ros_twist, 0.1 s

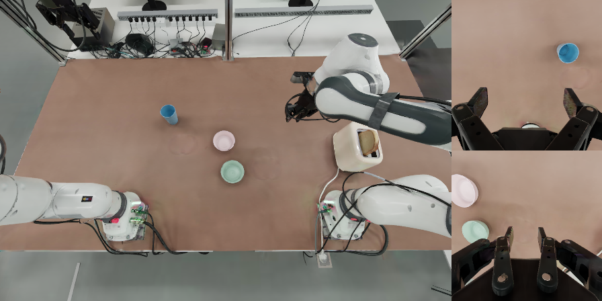R 329 -259 283, -4 14 -99, 13 -98 -14, 37. L 526 501 504, 2 3 -100, -7 -100 -3, 85. Camera -52 19 932, 35 1 -94, 0 -100 -1

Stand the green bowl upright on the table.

right_twist: {linear: {x: -0.045, y: 0.050, z: -0.044}, angular: {x: 0.01, y: 0.04, z: 0.04}}
right_gripper: {position: 0.037}
left_twist: {linear: {x: 0.000, y: 0.000, z: 0.000}, angular: {x: 0.00, y: 0.00, z: 0.00}}
left_gripper: {position: 0.085}
